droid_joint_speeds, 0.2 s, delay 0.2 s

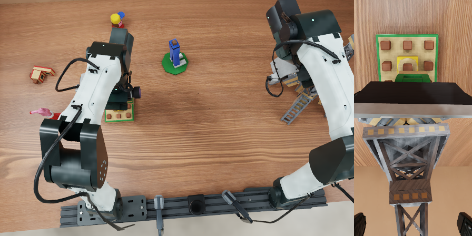R joints 9 98 97 -88 47 -87, 319 -332 247, 12 -71 -70, 99 10 7, 82. L joints -11 103 79 -66 -12 -99, 329 221 113, 5 23 -97, 100 -3 5, 72. Camera -4 50 883, 31 -1 -95, -7 -100 -1

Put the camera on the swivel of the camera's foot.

[0.00, 0.00, 0.00, 0.00, 0.00, 0.00, 0.13, 0.00, 0.03, -0.07, 0.10, 0.00, -0.01, 0.41]
